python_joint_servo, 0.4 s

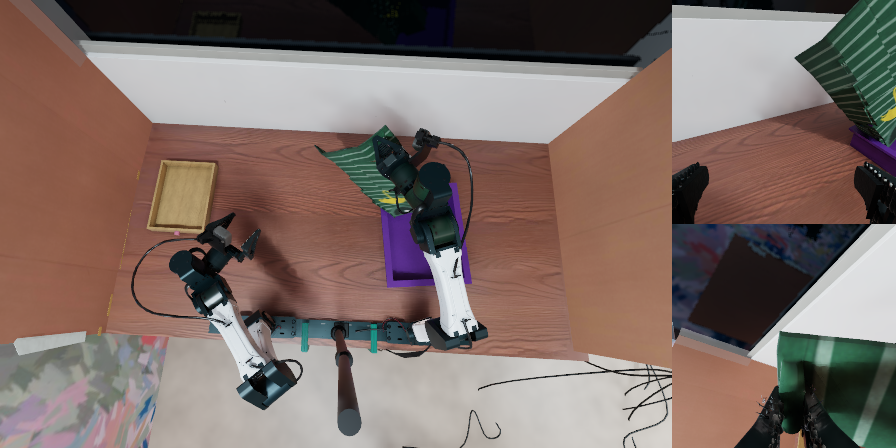R joints 19 95 116 -28 -15 60, 443 -60 517, 83 54 -11, 18 -45 -87, 11. L joints 39 53 41 -6 70 13, 283 283 321, 86 -50 -11, -50 -86 6, 81. Camera 73 19 1164, 26 1 -97, 4 -100 0
right.servo_j([0.336, 1.652, 2.023, -0.487, -0.254, 1.047])
right.gripper.move(0.011)
left.servo_j([0.678, 0.926, 0.718, -0.105, 1.221, 0.219])
left.gripper.move(0.081)

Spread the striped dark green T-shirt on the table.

right.servo_j([0.406, 1.681, 2.129, -0.448, -0.172, 1.086])
right.gripper.move(0.000)
left.servo_j([0.688, 0.949, 0.769, -0.110, 1.277, 0.233])
left.gripper.move(0.080)
